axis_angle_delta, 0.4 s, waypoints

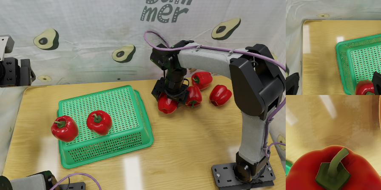R 281 -106 60, -14 8 -99, -48 -87 0, 74. L 276 345 299, 45 -4 -89, -4 -100 2, 89. Camera -103 38 773, 51 -6 -86, -12 -99 0

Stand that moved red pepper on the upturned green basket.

right position: 2.6 9.7 11.1; rotation: 0.51 -0.33 0.79 36.2; gripper: 6.7
left gripper: 9.0
